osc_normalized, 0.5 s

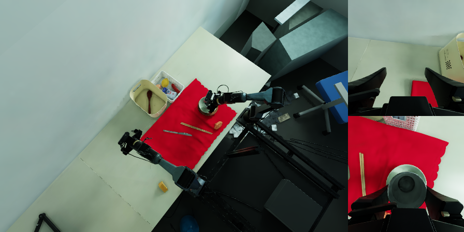R 272 -179 98, 36 9 -93, 24 -97 1, 72. L 505 363 202, 66 9 -74, 13 -99 -1, 100. Camera 195 311 1376, 16 -20 -97, -77 -64 1

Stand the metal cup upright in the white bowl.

[0.002, 0.001, -0.064, 0.000, 0.000, 0.000, 0.37, 0.000, 0.000, 0.000, 0.000, 0.000, 0.000, -1.00]
